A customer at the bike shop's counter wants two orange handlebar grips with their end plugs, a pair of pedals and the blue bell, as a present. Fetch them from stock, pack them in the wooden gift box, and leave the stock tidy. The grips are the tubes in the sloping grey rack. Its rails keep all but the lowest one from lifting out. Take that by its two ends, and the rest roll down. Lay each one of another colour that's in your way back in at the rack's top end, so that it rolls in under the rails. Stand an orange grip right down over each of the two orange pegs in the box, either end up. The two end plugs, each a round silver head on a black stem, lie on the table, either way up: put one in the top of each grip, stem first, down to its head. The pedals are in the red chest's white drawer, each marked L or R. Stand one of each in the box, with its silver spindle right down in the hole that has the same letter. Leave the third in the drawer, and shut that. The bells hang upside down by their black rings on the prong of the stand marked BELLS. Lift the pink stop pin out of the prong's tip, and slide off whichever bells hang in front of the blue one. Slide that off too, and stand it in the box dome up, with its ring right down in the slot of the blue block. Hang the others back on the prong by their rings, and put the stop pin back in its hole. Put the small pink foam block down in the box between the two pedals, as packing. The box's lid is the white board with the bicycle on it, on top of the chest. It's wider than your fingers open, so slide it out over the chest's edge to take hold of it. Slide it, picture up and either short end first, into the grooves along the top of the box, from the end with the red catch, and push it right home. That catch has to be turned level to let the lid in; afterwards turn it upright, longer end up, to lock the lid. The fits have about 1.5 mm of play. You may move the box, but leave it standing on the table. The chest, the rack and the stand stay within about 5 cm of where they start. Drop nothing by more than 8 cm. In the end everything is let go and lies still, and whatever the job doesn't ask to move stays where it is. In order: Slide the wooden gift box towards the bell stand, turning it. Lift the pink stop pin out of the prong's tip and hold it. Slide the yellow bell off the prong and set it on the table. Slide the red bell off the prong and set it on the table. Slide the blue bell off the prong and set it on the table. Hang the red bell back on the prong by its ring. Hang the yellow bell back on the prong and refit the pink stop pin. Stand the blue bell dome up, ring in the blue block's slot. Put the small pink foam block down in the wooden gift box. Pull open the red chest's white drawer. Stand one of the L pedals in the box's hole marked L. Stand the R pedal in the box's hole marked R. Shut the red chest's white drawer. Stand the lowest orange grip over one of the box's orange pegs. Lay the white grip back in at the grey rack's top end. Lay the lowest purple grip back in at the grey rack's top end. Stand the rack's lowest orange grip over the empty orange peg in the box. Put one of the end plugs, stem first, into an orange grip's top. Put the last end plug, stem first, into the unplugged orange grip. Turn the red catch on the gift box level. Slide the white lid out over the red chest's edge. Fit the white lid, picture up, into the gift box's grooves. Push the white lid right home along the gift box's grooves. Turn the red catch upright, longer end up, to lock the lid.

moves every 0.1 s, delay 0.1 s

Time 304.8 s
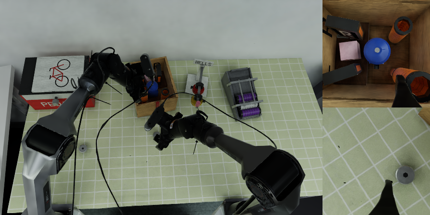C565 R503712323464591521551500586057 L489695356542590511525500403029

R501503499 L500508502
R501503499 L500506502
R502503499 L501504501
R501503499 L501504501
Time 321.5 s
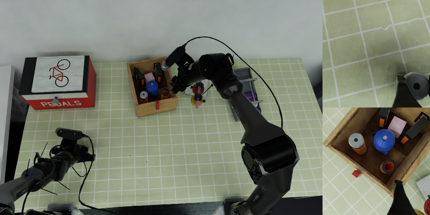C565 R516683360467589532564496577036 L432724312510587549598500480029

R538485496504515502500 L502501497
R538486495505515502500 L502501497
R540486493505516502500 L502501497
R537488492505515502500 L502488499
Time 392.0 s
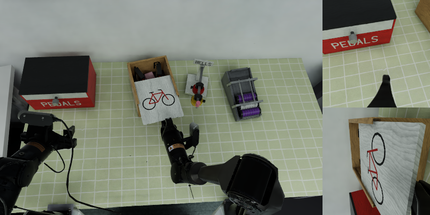C565 R507705333478542588511591460000 L430675314511572568599499485059

R488495532503499502500 L500498501
R492493518502499503500
R496490503502499503500
R496489503
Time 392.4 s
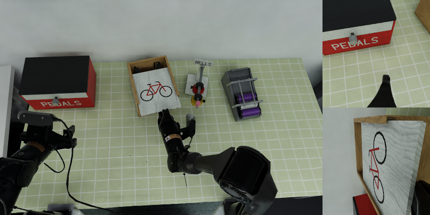C565 R505705341478539589511592463000 L430675314511572569599499485059

R495487509
R493488519
R491488526
R491489527
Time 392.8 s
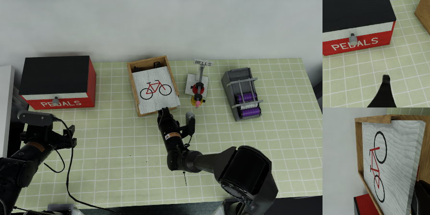C565 R504704343478539589511592462000 L430674315511571569599499485059

R491489525
R492489522
R493489519503499501500
R494489514
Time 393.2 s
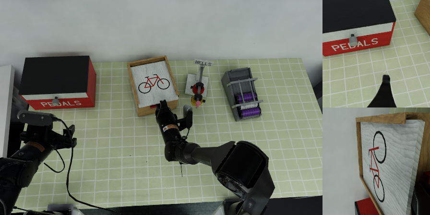C565 R503704349477540589510592461000 L430674315511571570599499485059

R495489512
R496490510
R497490510
R497490510
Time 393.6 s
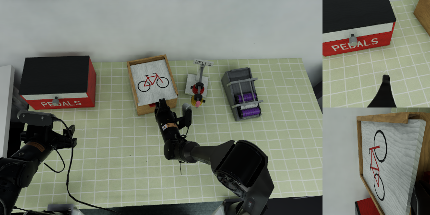C565 R502704350477540589511592462000 L430674315511571570599499485059

R497490509
R497492500
R498493493
R498493490
R499494488
R499494488
R500494489501501503500
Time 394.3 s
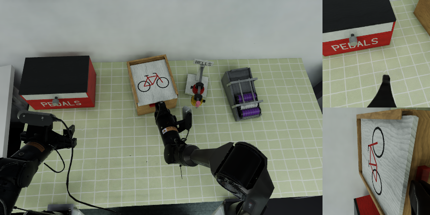C565 R502704347477539589512592463000 L430674315511571570599499485059

R500495490500501503500
R500495492500501503500
R500494495
R500494495
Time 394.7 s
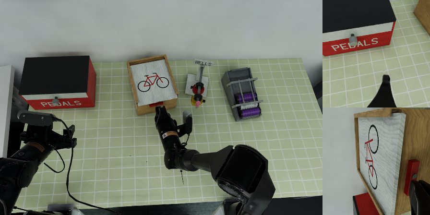C565 R502705343477539589512592462000 L430674315511571570599499485059

R500494494
R499494494
R499494497
R499493499
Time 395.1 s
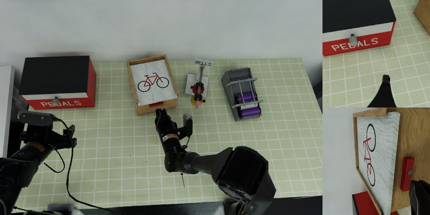C565 R502705341477539589512592462000 L430674315511571570599499485059

R499493500
R500493501
R499493501
R499493501
R499494501
R499494501
R499493501
R499493501
R499494501
R499494501
R499494501
R499494501
R499494501
R499494501
R500496501
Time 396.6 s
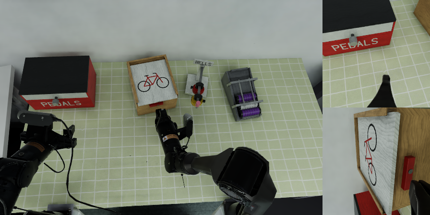C565 R502704341477539589510592463000 L430674315511571570599499485059

R500497501
hold
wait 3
R500496510
R500493519501500500500
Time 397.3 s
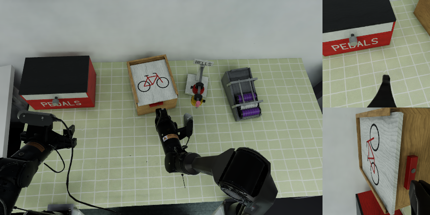C565 R502703341477538589509592463000 L430674315511571570599499485059

R497493525
R494495526
R493500522
R493505518
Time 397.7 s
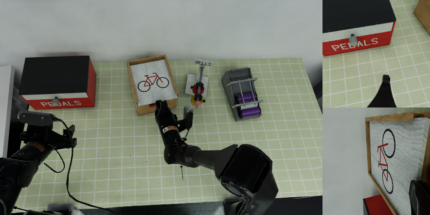C565 R502700347477536591507593465000 L430674315511571570599499485059

R494507514
R495507512
R496507509
R497508508
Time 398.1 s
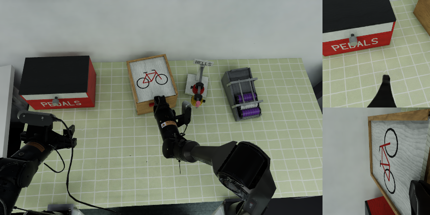C565 R501699351477535591507593465000 L430674315511571570599499485059

R498508506
R498508505
R498508505
R498508505
R498510496
R499511488
R499512486
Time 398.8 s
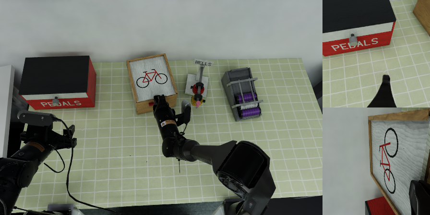C565 R500699352477536590507593465000 L430674315511571570599499485059

R500511483
R500508485
R501505487
R501503489
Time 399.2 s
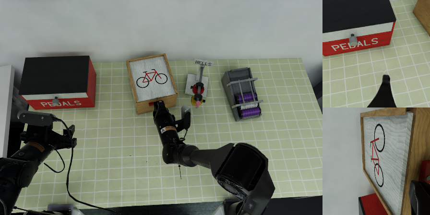C565 R500702347476537590510593464000 L430674315511571570599499485059

R501502490
R501501493
R501501494
R501502493
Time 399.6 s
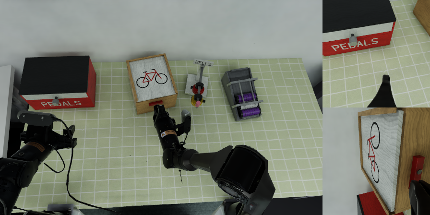C565 R501703344477537590510593464000 L430674315511571570599499485059

R501502493
R501501495
R501500497
hold
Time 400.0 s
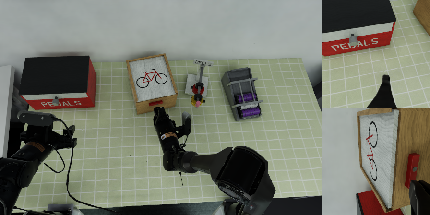C565 R501703342477537590510593464000 L430674315511571570599499485059

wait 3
R501498511
R501494523
R498494531
R495495532
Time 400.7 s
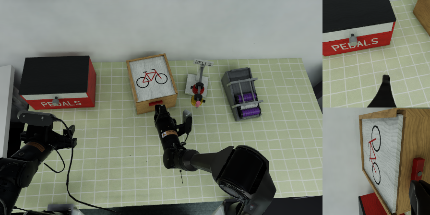C565 R502701345478537590508593464000 L430674315511571570599499485059

R493500526
R493504521499498498500
R494506517499498498500
R494506516499498498500
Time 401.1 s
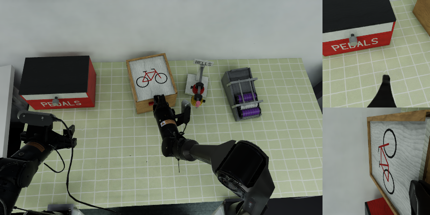C565 R500699352477536591507593465000 L430674315511571570599499485059

R496506513499498498500
R497508509498499497500
R498508506498499497500
R498508506498499498500
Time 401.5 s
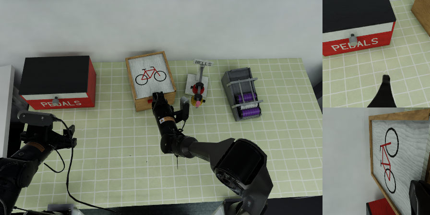C565 R499699355477535591507594466000 L430674315511571570599499485059

R498508505
R498508505
R499510496
R499511489
R499512486
R500511484
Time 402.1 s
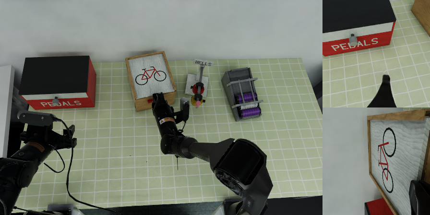C565 R499699354477536591508593465000 L430674315511571570599499485059

R501507486
R501504488
R501502490
R500501491
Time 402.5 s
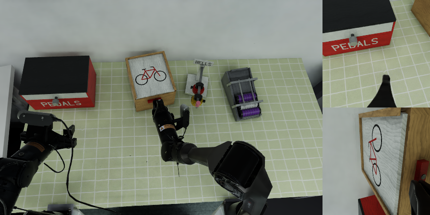C565 R500703349477537590510593464000 L430674315511571570599499485059

R500500494
R500500494
R500500494
R501501494
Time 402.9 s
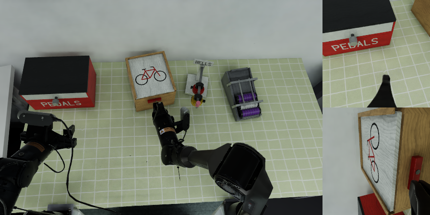C565 R500703346477537590510593464000 L430674315511571570599499485059

R500501496
hold
hold
hold
